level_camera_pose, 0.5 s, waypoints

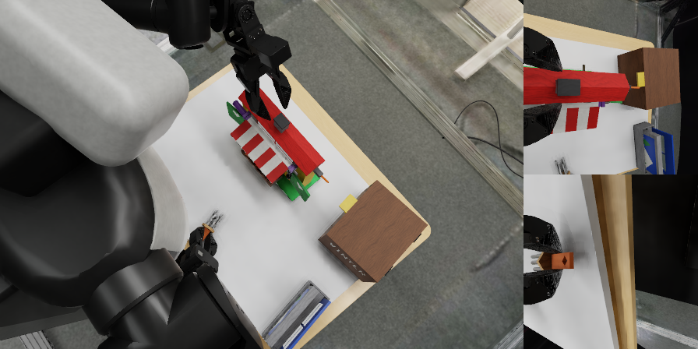R -158 1118 118, -3 77 64, -66 -50 57, 20. L 33 851 369, 35 82 -46, -77 -3 -63, 41. Camera 1142, 0 97 25, 100 0 0
R461779279497577564434450557020 L508713342535582454423497437041

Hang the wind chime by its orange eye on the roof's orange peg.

R461776280498576564434451556000 L508713342535581454423497437042
